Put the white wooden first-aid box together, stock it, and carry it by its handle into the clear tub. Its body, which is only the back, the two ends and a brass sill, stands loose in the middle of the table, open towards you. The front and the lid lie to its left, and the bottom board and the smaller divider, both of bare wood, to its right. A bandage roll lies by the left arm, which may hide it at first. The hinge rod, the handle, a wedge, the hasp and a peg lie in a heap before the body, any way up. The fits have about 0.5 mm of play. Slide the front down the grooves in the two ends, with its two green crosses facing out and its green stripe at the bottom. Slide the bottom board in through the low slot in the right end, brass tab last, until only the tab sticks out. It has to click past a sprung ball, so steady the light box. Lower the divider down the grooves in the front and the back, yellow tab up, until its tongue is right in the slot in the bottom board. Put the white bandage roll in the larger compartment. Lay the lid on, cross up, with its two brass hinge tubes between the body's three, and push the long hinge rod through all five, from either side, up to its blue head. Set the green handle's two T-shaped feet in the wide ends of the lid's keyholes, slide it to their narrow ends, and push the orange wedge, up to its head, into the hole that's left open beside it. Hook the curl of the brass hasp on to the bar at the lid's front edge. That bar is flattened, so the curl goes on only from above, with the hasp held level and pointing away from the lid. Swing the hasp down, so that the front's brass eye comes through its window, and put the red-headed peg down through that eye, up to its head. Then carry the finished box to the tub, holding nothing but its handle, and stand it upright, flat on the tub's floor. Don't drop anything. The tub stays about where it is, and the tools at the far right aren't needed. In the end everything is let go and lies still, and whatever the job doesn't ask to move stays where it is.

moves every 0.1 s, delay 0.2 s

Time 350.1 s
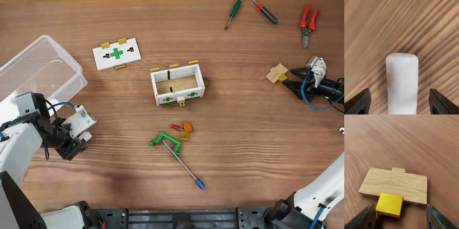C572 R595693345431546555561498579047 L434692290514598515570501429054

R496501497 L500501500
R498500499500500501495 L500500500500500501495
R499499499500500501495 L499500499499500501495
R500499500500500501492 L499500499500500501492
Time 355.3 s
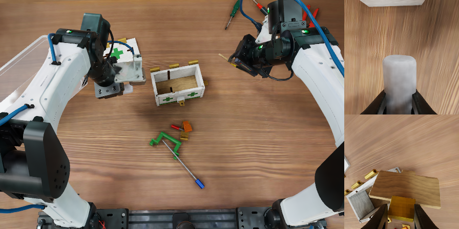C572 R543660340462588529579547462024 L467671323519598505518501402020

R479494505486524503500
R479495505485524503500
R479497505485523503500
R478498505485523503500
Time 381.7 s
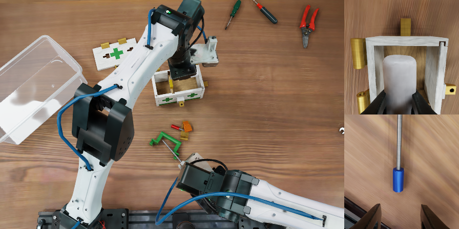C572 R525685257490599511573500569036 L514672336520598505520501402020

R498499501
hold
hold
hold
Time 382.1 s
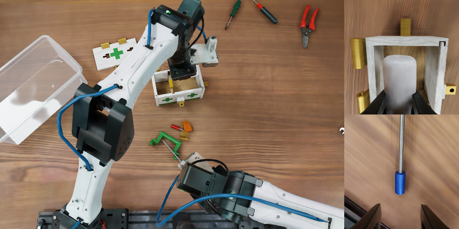C572 R524685258489599512573500569036 L514672336520598505520501402020

hold
L500501499
L501502499
L501504497500500501500
L502505497
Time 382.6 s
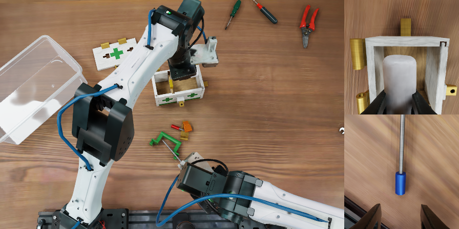C572 R524685258489599512573500569036 L514673336520598505520501402020

L502510496
L502513496
L501516497
L501514498
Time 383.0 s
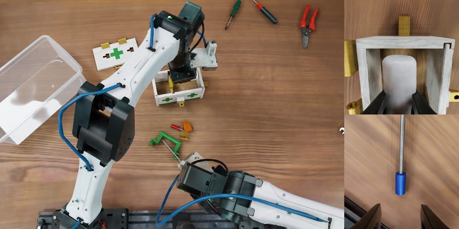C572 R524685258489599512573500569036 L514678335519598504519501402020

L501508498
L501507499
L502506500
L502506499
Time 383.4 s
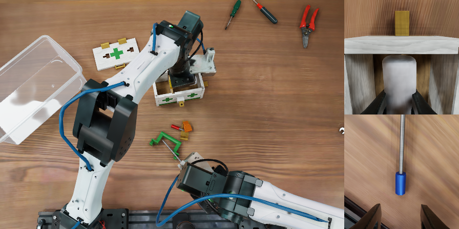C572 R524685258489599512573500569036 L514684335519598504519501402020

L501506499
L501507498
L502507499
L501508498
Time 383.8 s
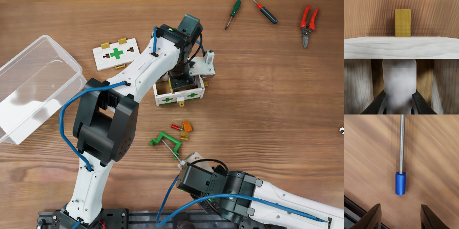C572 R524685258489599512573500569036 L514686335520598505519502402020

L501506499
L501506498
L501505499
L501504498
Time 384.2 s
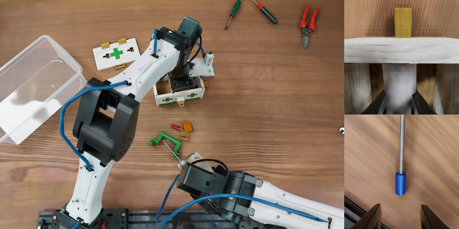C572 R524685258489599512573500569036 L514688335520598506519502402020

L501504498
L501503499
L501503499
L501502499
hold
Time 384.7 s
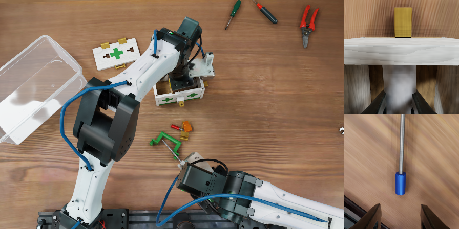C572 R524685258489599512573500569036 L514688335520598505519501402020

hold
hold
hold
R500503500 L500500500500500501514
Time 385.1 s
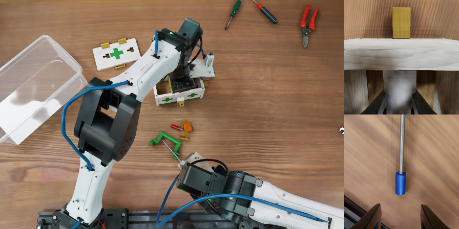C572 R524685258489599512573500569036 L515689334519598505520501402020

R500506501500501500500 L500500501500500501514
R500514502 L501498500500500501508
R500520503499503499500 L501495501
R501524503499503498500 L501491502
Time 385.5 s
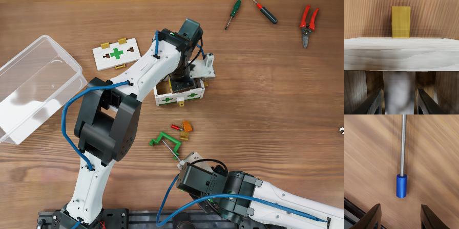C572 R523686258487598513573501569036 L514689334519598505520501402032

R501525502499503498500 L501486502
R502521502499504498500 L502479503
R503517502499504498500 L503474504
R503511502499503498500 L504467505503500498500
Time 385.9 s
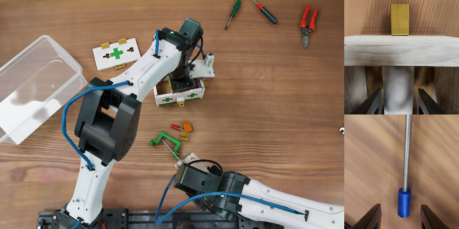C572 R522694259488598512573501568036 L514688334517598503520500402032

R503507502500503499500 L504462505503500497500
R503504502500503499500 L502457506504500497500
R503503502500503499500 L501453508505499496500
R503502502 L497450509507495495500
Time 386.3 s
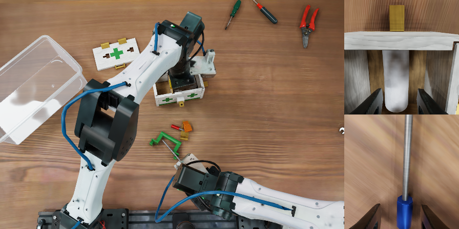C572 R522697259488599512573501568036 L513681333516599502520498402032

R503502502 L493446510509491494500
R503502502 L486442510511485493500
R502501502 L479439511514480491500
R502501502 L471445510514477491500
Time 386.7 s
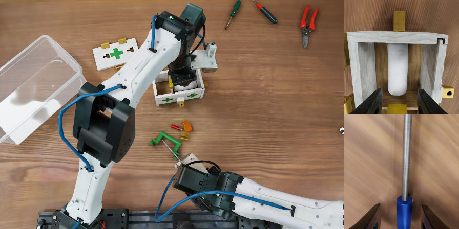C572 R522697259488599512574501568036 L513672334518598505525501403032

R502501502 L468455509513475492500
R502501502500501499494 L468466507511474493526
R502501502500501499494 L468471505510474494526
R502497502500500499488 L467474505510474493512
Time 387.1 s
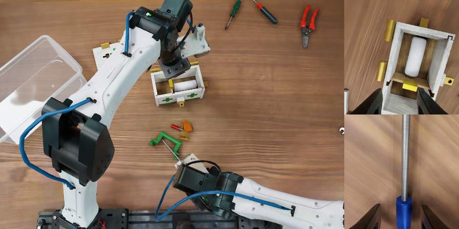C572 R522697259488599512575501567035 L506660337523594524546511412046

R503493502501500499488 L466474506512474493500
R502487502501500499488 L465477506512473493500
R500481502501499500488 L465480505511473493500
R499475512502497502490 L465485505511473493500
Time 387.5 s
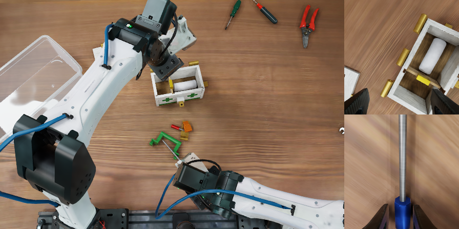C572 R523697259490599511575500566019 L499656339522589540567516427058

R496470522503494505492 L465489505511473493500
R498469531504489505495 L467492504510475494500
R501469535504484504495 L469493504509477494500
R502470535503481504504 L471493504509480495500
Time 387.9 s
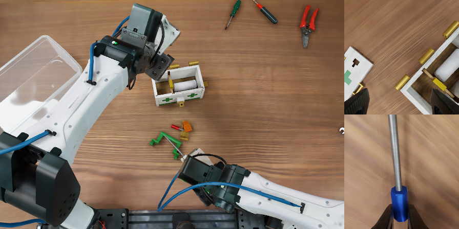C572 R528693264495599511577497564013 L491655341517583553583517447058

R502470536503479504500 L471494503509481495500
R502471536503478505500 L472495503509481495500
R503472537503477504500 L472497503509481495500
R498478525502480504500 L477494502507485497500
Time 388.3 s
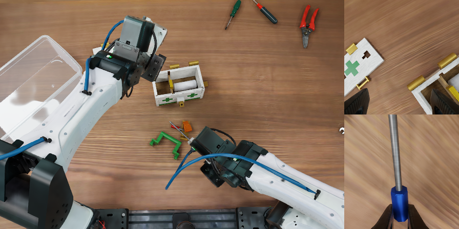C572 R534687276496599513570494571013 L485658342511578561592516464058

R499480525502480504500 L476496501507485497500
R502480528501481503500 L475496503509484496500
R505478537502480503500 L473500503509482496500
R498481527502482504500 L476497501507486497500
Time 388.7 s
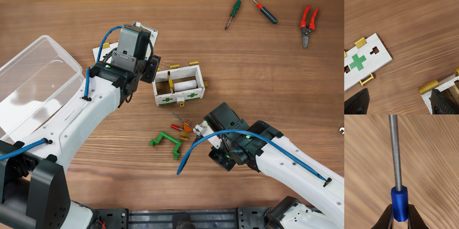C572 R539684285496599512561493579013 L481661343505574567596514477058

R499482527502481504500 L476498502507486497500
R502482530502481503500 L475501503509485497500
R506480538503481503500 L473505503509482496500
R500482528503483504500 L476503500506486498500
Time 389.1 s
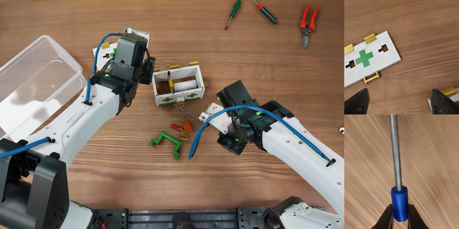C572 R543681294496599512552492585013 L477664344499569572599512490058

R500483528502482503500 L476507501505485498500
R503484531502482503500 L475512503506484497500
R507483540503481503500 L472520503506482497500
R501484529503484504500 L475518499503486498500
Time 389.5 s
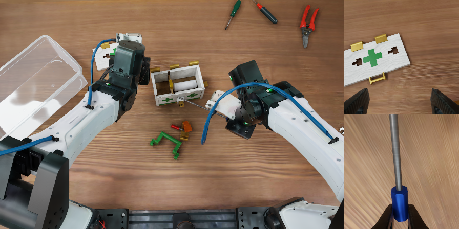C572 R548679304496599511542491590013 L473667345493564577600508503058

R500485529503483504500 L475519499503486499500
R502486532503482504500 L476517501505485498500
R507486541504481503500 L473524501505483498500
R502486529503484503500 L476520498503487499500
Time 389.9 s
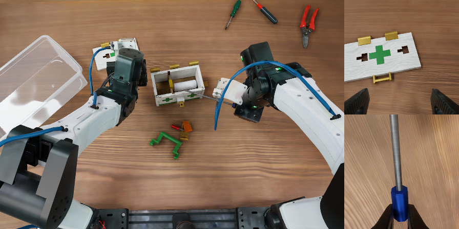C572 R553678314496599512532490594013 L469673346486560579599504515058

R501487529503484503500 L479513498502489499500
R503487533503483503500 L482507499503490499500
R508488542504482503500 L482508500503491499500
R503489530503485503500 L483508498502492500500
